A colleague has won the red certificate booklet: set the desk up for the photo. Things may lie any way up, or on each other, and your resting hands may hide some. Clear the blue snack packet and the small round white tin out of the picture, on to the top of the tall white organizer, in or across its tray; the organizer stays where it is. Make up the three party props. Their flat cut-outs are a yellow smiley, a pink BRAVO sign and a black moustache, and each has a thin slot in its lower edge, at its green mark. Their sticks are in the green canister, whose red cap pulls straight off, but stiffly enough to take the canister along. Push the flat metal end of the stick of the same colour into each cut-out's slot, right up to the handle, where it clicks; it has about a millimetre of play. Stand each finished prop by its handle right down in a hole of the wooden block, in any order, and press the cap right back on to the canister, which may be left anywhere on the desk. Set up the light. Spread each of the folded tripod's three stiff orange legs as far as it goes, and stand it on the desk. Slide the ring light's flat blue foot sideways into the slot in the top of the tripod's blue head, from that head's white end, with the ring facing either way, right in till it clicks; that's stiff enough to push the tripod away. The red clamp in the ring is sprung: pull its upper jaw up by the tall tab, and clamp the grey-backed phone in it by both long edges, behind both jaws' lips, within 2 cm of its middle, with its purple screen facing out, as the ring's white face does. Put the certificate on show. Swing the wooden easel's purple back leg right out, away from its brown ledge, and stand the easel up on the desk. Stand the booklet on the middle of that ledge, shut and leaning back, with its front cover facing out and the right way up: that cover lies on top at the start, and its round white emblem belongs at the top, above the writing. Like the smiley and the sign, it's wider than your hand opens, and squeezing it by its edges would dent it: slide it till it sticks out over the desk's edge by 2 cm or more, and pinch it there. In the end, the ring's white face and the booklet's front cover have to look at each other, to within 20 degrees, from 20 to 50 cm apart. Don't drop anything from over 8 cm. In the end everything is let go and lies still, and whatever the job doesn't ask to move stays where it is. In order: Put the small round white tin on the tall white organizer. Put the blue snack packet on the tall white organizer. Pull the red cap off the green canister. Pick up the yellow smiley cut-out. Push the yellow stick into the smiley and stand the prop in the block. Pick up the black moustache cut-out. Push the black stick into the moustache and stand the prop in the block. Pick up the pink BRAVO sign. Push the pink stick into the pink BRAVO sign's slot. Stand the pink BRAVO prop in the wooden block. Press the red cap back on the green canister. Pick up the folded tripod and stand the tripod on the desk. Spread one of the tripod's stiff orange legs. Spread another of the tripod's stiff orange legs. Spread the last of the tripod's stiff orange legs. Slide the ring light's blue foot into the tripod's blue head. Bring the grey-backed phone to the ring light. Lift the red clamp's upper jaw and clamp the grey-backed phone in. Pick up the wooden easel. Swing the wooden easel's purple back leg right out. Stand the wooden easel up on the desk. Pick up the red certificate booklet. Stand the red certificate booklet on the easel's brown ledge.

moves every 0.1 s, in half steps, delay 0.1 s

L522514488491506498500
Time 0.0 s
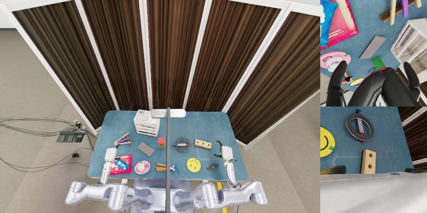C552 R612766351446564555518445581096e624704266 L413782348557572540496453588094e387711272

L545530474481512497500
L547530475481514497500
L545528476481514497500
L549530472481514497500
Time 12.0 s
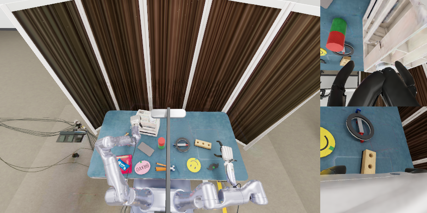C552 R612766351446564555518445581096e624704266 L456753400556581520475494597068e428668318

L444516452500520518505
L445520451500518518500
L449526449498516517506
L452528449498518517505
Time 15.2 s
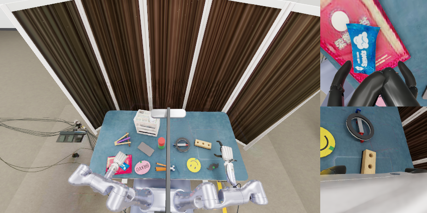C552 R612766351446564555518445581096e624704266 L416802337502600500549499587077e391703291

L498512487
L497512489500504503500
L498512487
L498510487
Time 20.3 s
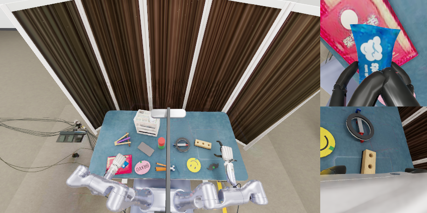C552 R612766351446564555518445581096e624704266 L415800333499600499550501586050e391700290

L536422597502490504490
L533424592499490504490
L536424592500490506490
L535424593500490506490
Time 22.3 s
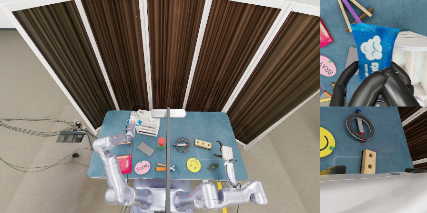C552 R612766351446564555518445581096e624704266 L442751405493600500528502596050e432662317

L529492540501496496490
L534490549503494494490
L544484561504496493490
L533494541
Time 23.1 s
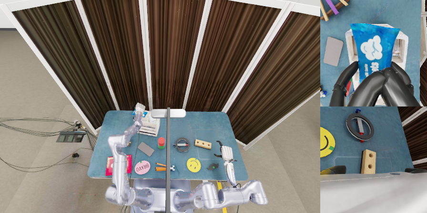C552 R612766351446564555518445581096e624704266 L453748424499600504522497597050e447669323

L510530504
L501532499
L500526500
L501522501
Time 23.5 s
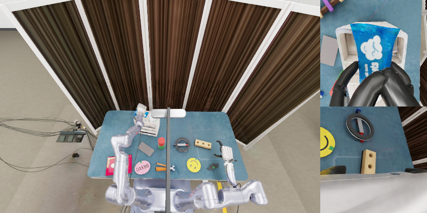C552 R612766351446564555518445581096e624704266 L455752425500600504522497597050e449673325

L501512501
L500510500
L500512500
L500518500
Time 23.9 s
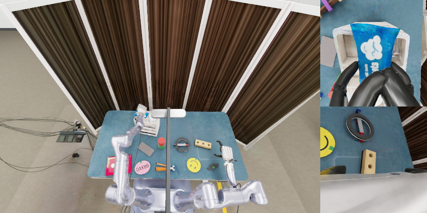C552 R612766351446564555518445581096e624704266 L455755425500600504522497597050e449675326

L500518500
L500512500
L500506500501498499527
L501502501501498499527
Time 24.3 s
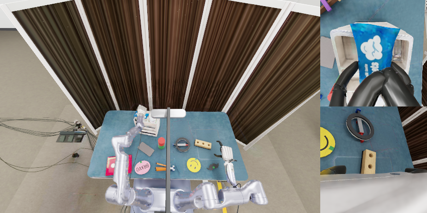C552 R612766351446564555518445581096e624704266 L455757425500600504522496598050e449677326

L500504500499500499517
L501504499499500499505
hold
hold
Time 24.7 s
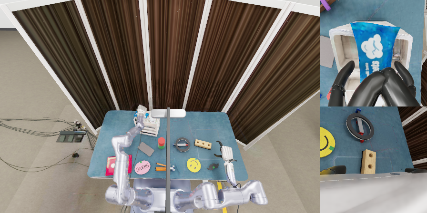C552 R612766351446564555518445581096e624704267 L455757426501600504522496598066e449677326

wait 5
R474510508496496504500 L501484499
R446520516490490508500 L500464497
R432526519488488511500 L501448501
R457518512492492506500 L500460503
R455518511492492506500 L515472492500500497500
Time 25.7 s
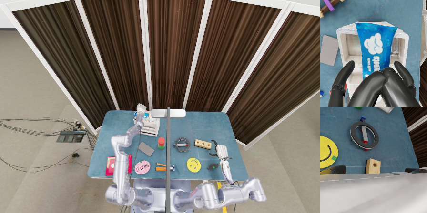C552 R603769353440564548515450585096e624704270 L455751425501600503521496598066e450673324

R443524516489490509500 L527476482497498497500
R432526519489488512500 L533470481498498496500
R455518514493492507500 L523476489
R454518512492492506500 L530486479498498496507
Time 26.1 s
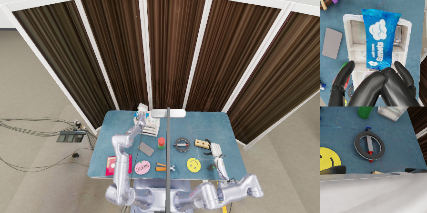C552 R592774356434563540512457589096e623706275 L459747422503600502520498598066e453668322

R443522516489490509500 L546492466495496493507
R430524518488488511500 L560492460497496492500
R455516514493494507500 L543492474498498493500
R455516514493492507495 L540496471498498496505
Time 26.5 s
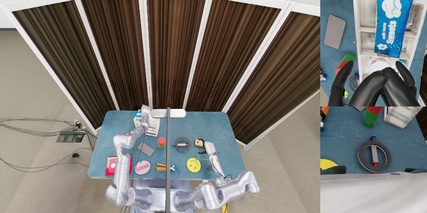C552 R581778359428562531509464593096e621707280 L468746415507600499517499599070e456664320

R444522517490490508495 L546498464498496493505
R432524519489488509500 L561502456497498492500
R455516514492492506500 L540498471
R457516512492492506500 L537502468498498496506
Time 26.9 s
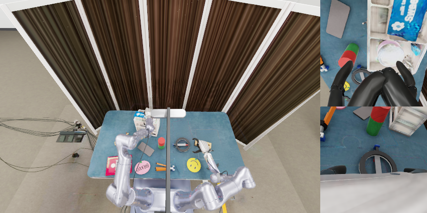C552 R570782362423559522504470595094e619710285 L476747408512599498515501599072e459661318

R446522518490490508500 L543506458495496493506
R432526519488488511500 L554510452495498493500
R455516514493494507500 L537506468
R457516512493492507500 L534514466498500496506
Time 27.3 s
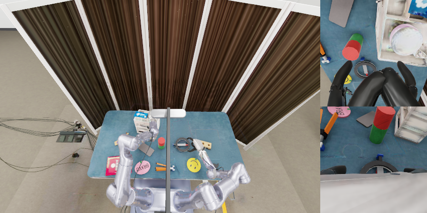C552 R560786365418556513499477597094e616712291 L484748400516599496512502599075e463660316

R444522517490490508500 L539520457497498495506
R432524519489488509500 L547526448497500495500
R454516512492492506500 L532518464
R457518512493492505500 L524524468499500499507
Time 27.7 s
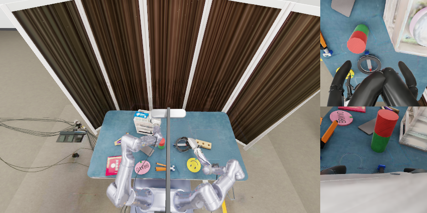C552 R549790369414552504494483598094e611716297 L491752392521598495510503599078e466660315

R444522517490490508500 L528532460500498497507
R431524516489488509500 L534544450499500499500
R454516512492492506500 L525530466499500499500
R454518512492492506500 L517536472501498499500
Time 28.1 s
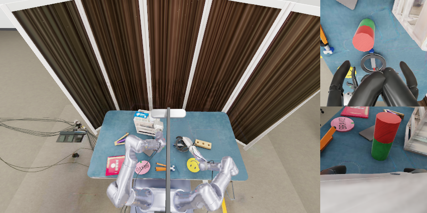C552 R538795372412547495489489599094e606719303 L497759385524597495508504600083e471663315

R444522517490490508500 L513548471
R433522515492488509500 L514562461500500500500
R452516511495490506500 L510544474
R462516509495492503500 L503538484501498501500
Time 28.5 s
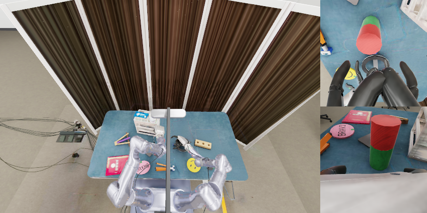C552 R528799375409540487483495598094e599723308 L499768379526597497505502600083e476669316

R465514509495492503500 L501536490
R465514506495492503500 L501536490500498500500
R473512506496494502500 L501528493
R478510504 L500520494501498501500
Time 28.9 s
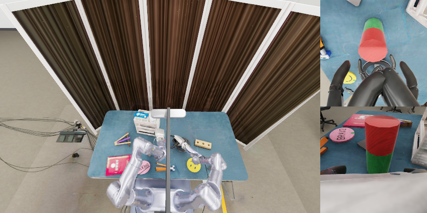C552 R521801377409537481479498598094e594725311 L499775377526597498504501600083e479674317

R482508502499496501500 L501516496
R485506502 L503514497501498499500
R487506502500496500500 L503514497
R487506502496496502500 L500514497
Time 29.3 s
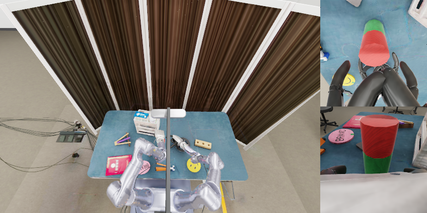C552 R518802378409535479477499597094e590726312 L499778376526596499502500600083e480677318

R487508502 L500512497
R489506501 L501510499501498501500
R494502500 L501504501
L501502499
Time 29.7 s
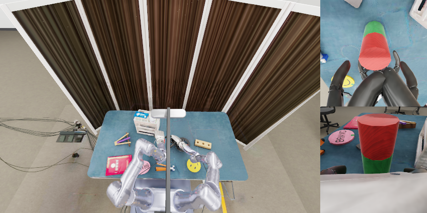C552 R515803378409535477476500597094e588727313 L499780376526597500501500600083e481680318

hold
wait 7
R483508495 L506518500
R470514492 L510532501
R467512489 L508534500
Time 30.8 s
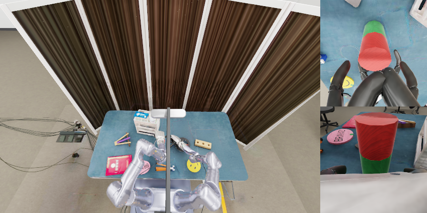C552 R514804378409535477476500597094e587728313 L500782376526597500501499600083e482682318

R477508496 L506528500
R481508497 L506522500
R484508497 L503520500
R487506496 L503516500
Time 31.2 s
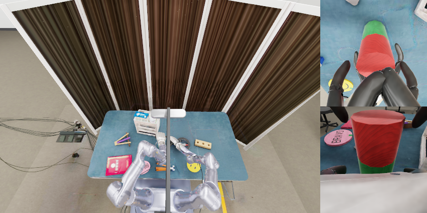C552 R509806377409535477476500597094e585730313 L501787376526597500501500600083e484687318

R491502498 L500510500
R490504496 L500510500
R487504496 L500512503
R486504495 L501514501
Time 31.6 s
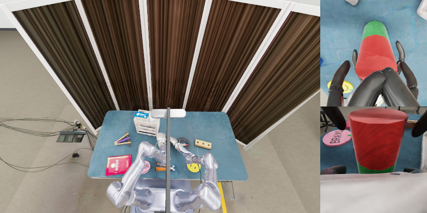C552 R507807376409535477476500597094e583731313 L502790375526597500501500600083e484689318

R493502499 L501510501
R497502500499500501460 L499504501499500499460
R500502500500500500460 L499500501499500499460
R500502497500498500460 L499500501500500500460
